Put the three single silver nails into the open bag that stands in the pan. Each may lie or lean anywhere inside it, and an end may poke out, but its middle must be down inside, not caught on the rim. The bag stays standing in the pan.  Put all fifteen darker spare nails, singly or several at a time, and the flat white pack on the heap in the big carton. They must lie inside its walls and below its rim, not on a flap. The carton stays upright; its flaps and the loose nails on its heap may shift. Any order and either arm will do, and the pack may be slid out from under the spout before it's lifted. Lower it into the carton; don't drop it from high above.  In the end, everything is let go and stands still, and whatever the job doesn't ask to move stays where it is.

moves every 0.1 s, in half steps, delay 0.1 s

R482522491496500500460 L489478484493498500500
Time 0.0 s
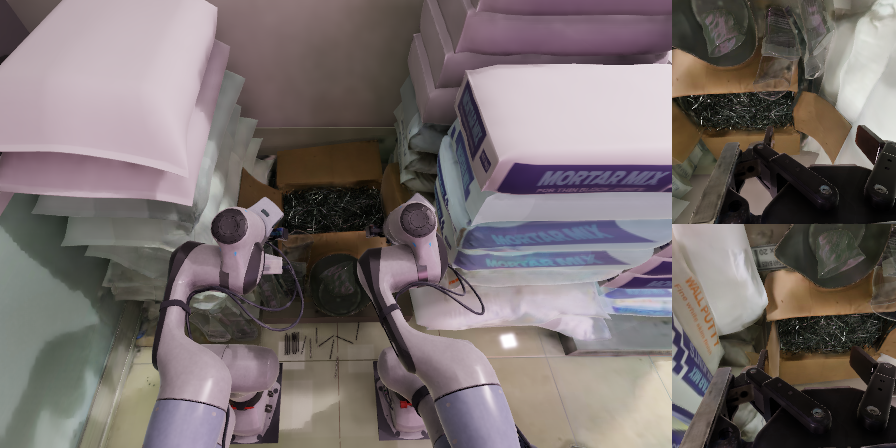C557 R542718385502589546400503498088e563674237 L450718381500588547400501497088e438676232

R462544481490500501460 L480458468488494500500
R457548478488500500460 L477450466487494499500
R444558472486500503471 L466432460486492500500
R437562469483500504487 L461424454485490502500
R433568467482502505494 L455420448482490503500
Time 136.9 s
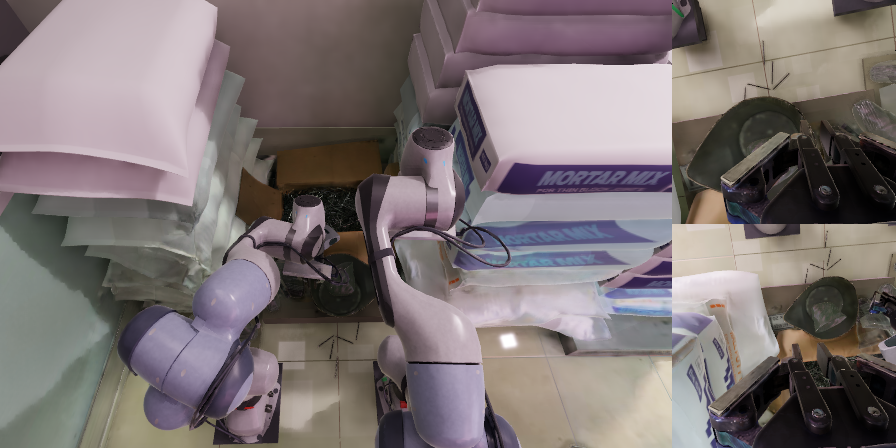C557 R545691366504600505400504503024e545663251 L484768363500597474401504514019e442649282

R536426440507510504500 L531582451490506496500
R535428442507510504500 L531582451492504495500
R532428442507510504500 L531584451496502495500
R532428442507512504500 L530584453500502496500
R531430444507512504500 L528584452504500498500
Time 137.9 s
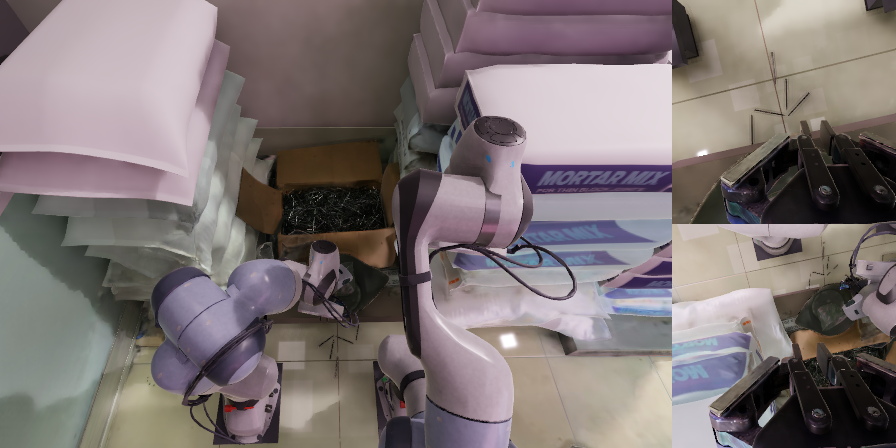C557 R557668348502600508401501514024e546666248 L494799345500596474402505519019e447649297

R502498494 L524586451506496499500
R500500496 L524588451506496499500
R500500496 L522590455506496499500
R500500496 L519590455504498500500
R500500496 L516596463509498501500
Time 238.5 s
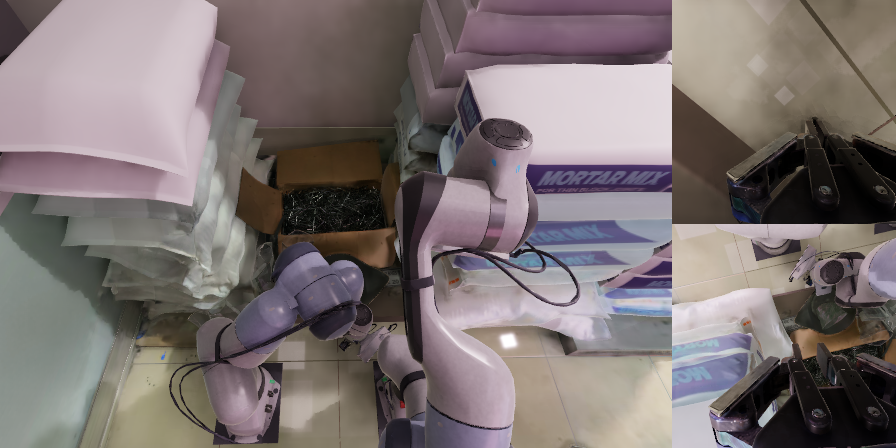C557 R557668347501600510401500515024e546667247 L519844340498600504433501426007e490677323

L498500499500498504493
hold
L498486499
L499472497
L502430497
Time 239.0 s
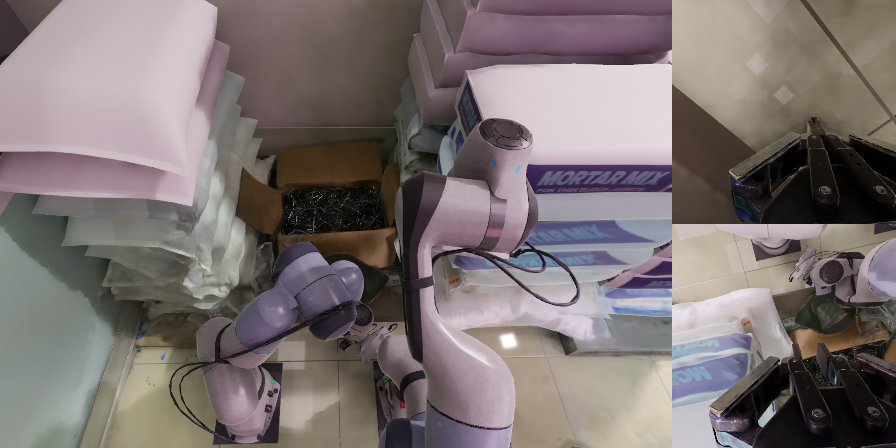C557 R557668347501600510401500515024e546667247 L519844340497600504433501425002e489676323

L502388497
L502362501
L493346507
L479376508
L471414505
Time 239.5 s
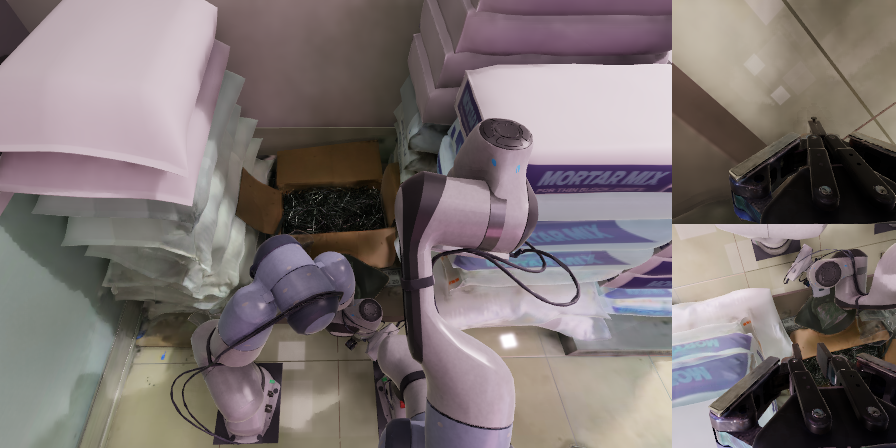C557 R557668347501600510401500515024e546667247 L524831339496600503435499424002e480668323

L468450501
L473472497
L478480498
L483480501
L485480505
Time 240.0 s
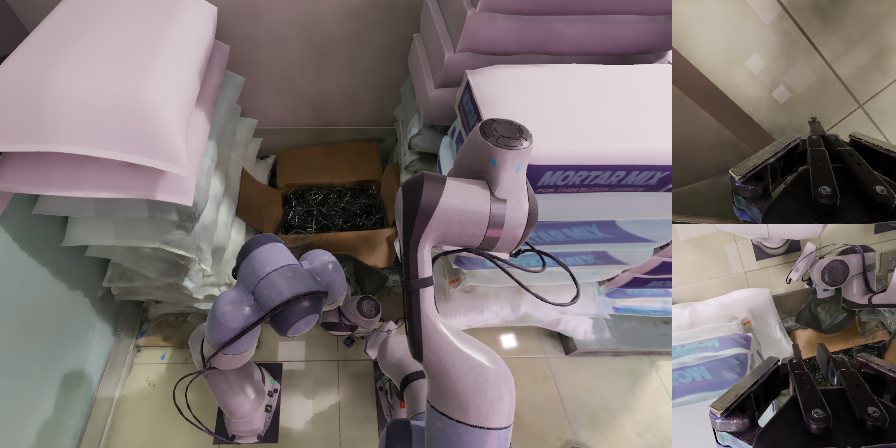C557 R557668347501600510401500515024e546667247 L521826339496600503435500424002e473662320

L488480507
L492482505
L496488502
L501496498
hold
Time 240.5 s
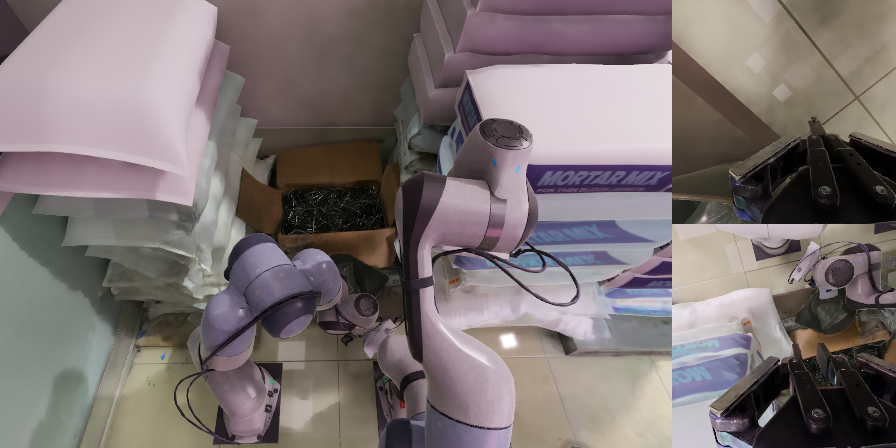C557 R557668347501600510401500515024e546667247 L520823339496600504434500425002e470660319

L503506499
L503506499
L503506499
L503506499
L503506499
L503506499
L503506499
L503506499
L503506499
L503506499
L504506500
L506504502
L508502503
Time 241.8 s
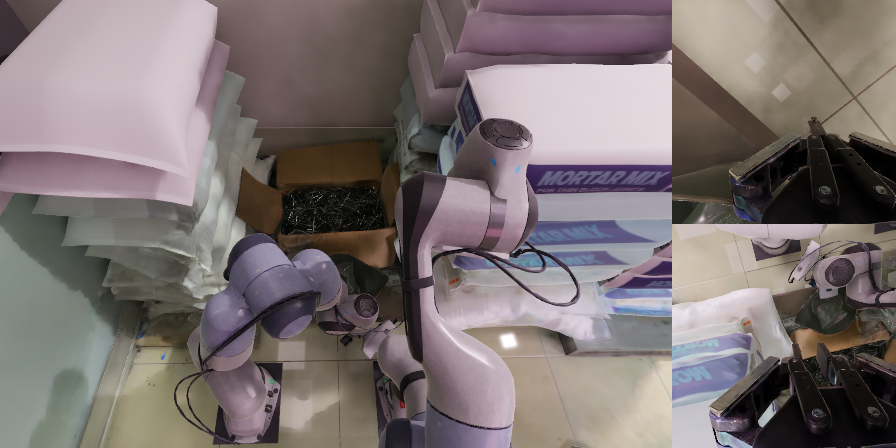C557 R557668347501600510401500515024e546667247 L519823339495600504434500425002e470660319

L507500504
L505500503
hold
hold
hold
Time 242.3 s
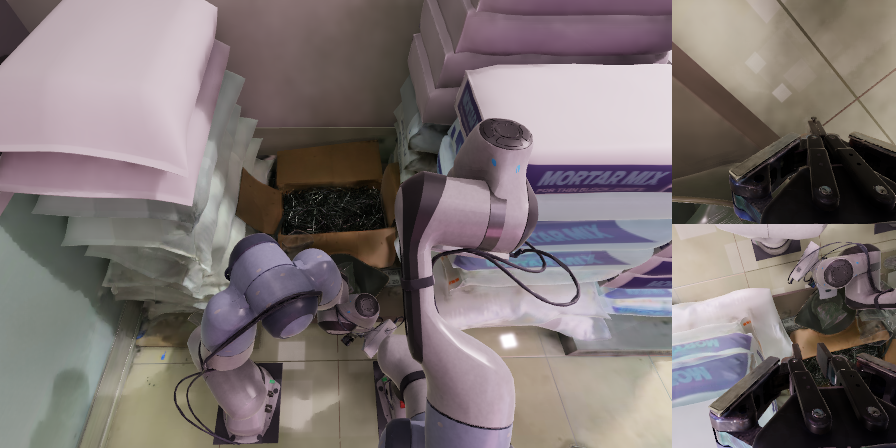C557 R557668347501600510401500515024e546667247 L520823339496600504434500425002e469660319

hold
L503466495489498498498
L507430493481498497498
L505388492472500496498
L499354502472502496498
L490334508472504496498
L488328507473504497498
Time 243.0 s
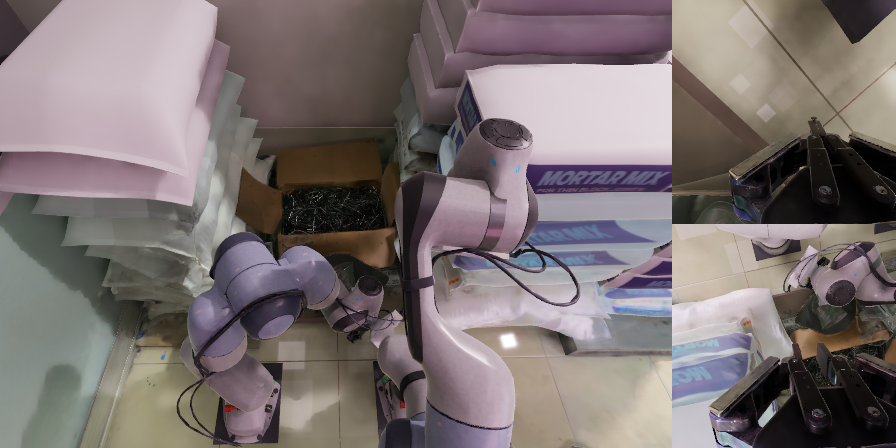C557 R557668347501600510401500515024e546667247 L525811336499599485436487424002e462656316

L488338526478504498498
L492350547482504498498
L490394572491504499498
L487432591498502499498
L487462596503500502498
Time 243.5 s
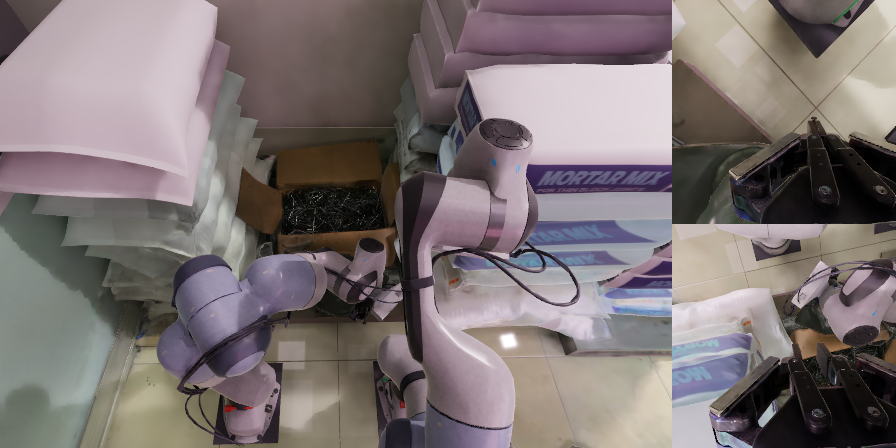C557 R557668347502600510401500515024e546667247 L526785342501596472434480427002e451650301

L482482600507502504498
L482492602506502506498
L485496602506502506498
L485498606506502506498
L486498607506502506498
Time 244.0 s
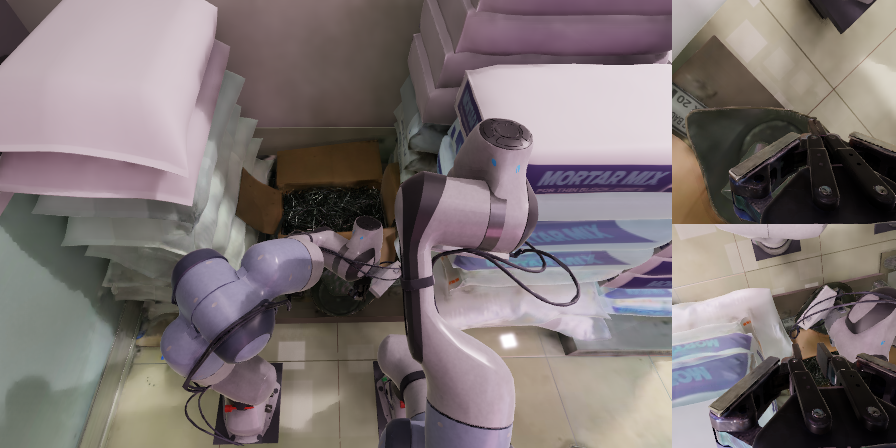C557 R557668347502600510401500515024e546667247 L525781359502597477435484426002e451650307

L486498607507502507498
L488496608507502507498
L488494608507502507498
L486494607507502507498
L486494607507502507498
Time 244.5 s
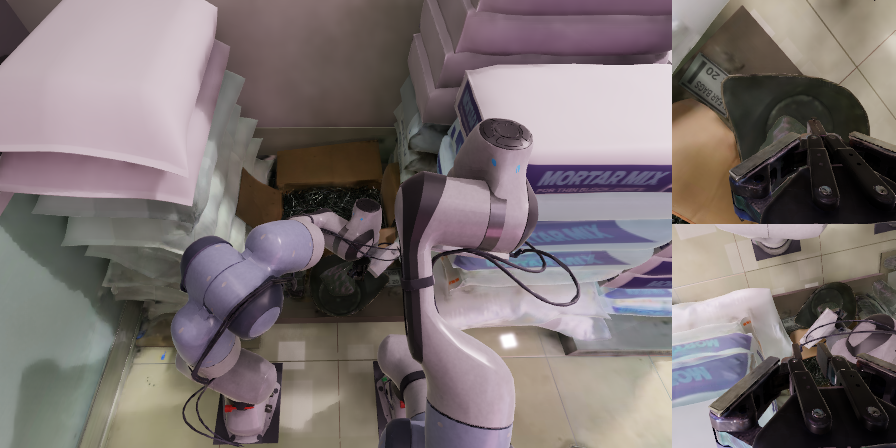C557 R557668347502600510401500515024e546667247 L525780378501598482434487426002e453653316

L485494609507500507498
L486494607507500507498
L487494610507500507498
L487494610507502507498
L487494610507502507498
